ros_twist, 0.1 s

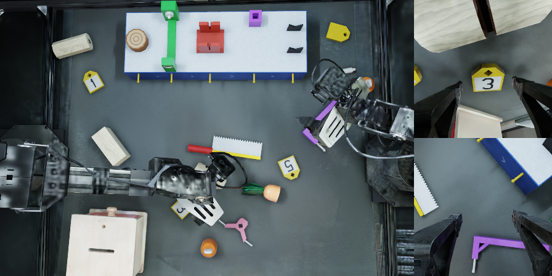R 126 -217 107, 29 54 -79, 79 -60 -12, 61. L -99 69 19, -24 23 -94, -70 -71 1, 61. Camera -5 -37 868, 8 6 -99, 0 -100 -6

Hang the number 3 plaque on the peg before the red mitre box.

right_twist: {linear: {x: 0.000, y: 0.000, z: 0.000}, angular: {x: 0.00, y: 0.00, z: 0.00}}
right_gripper: {position: 0.061}
left_twist: {linear: {x: 0.004, y: 0.001, z: 0.001}, angular: {x: 0.00, y: 0.00, z: 0.00}}
left_gripper: {position: 0.061}
